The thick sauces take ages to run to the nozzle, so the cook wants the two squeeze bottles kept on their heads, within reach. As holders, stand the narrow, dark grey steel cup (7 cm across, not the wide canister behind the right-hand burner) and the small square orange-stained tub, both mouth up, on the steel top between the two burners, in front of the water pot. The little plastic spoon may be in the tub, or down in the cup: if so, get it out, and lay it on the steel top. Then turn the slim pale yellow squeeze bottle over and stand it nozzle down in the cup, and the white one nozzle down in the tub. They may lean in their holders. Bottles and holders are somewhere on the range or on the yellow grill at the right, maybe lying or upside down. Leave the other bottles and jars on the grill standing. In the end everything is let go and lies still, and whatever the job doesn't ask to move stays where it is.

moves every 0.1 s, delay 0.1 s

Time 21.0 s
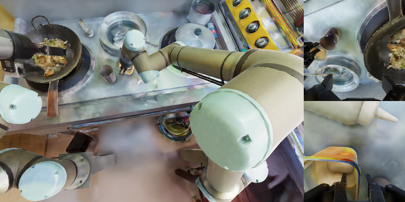C571 R464673358470593520470510405034 L409614339515582555402506517088

R512462493 L464517485502496501500
R514455491 L454521481503495501500
R521450492 L444526476504494501500
R526452493501500500500 L441528475504494501500
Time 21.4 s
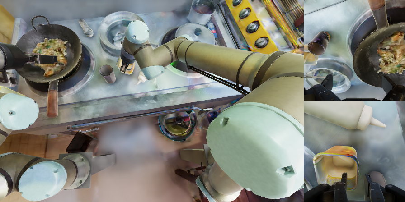C571 R468660356470593520471510405034 L396620334511580558401505513088

R542456499504501501500 L439529475503494501500
R553459502507502501500 L439529475503494501500
R564461506508503502500 L439529475504494501500
R564462506508502502500 L439529474504494502500
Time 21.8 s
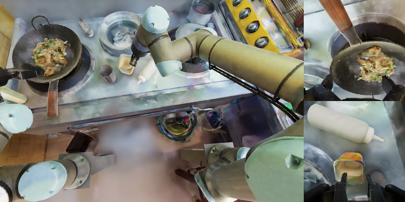C571 R484644356469592525469515406034 L374630324506578563400503505088

R566463507508502502500 L439530474504494502500
R566462507508502502500 L438530474503494501500
R566462507508502502500 L439530474504493501495
R566463507508502502500 L439529474504493501495
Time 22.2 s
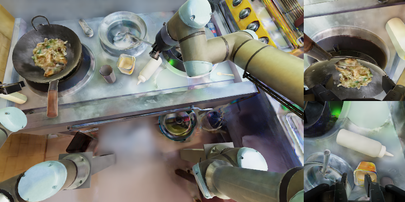C571 R505632358468588534466523409034 L355639316500575566400501498088

R563465506508502501500 L443528476503494501495
R560466506507503501500 L445526477503495501500
R545474504505502501500 L458518484502496501500
R534481504504501501500 L469514487502497501500
